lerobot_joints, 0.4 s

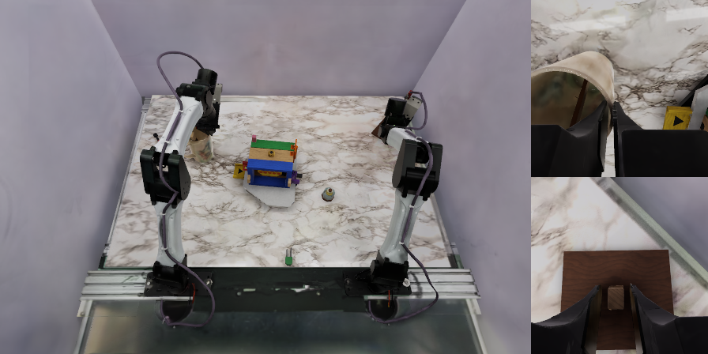R joints -10 134 95 5 27 17, 584 -479 38, 64 -58 -50, -66 -75 1, 30. L joints -10 126 124 -64 -5 -4, 486 229 139, 42 1 -91, -8 -100 -5, 5. Camera -162 46 951, 50 -1 -87, -1 -100 1
{"right_j1.pos": -10.5, "right_j2.pos": 133.9, "right_j3.pos": 95.4, "right_j4.pos": 4.7, "right_j5.pos": 26.7, "right_j6.pos": 16.7, "right_grip.pos": 36, "left_j1.pos": -10.4, "left_j2.pos": 126.1, "left_j3.pos": 124.2, "left_j4.pos": -63.6, "left_j5.pos": -4.7, "left_j6.pos": -4.5, "left_grip.pos": 7}

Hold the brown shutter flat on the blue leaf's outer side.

{"right_j1.pos": -10.5, "right_j2.pos": 133.9, "right_j3.pos": 95.4, "right_j4.pos": 4.7, "right_j5.pos": 26.6, "right_j6.pos": 16.6, "right_grip.pos": 37, "left_j1.pos": -11.3, "left_j2.pos": 129.9, "left_j3.pos": 131.9, "left_j4.pos": -64.6, "left_j5.pos": -4.9, "left_j6.pos": -2.3, "left_grip.pos": 0}
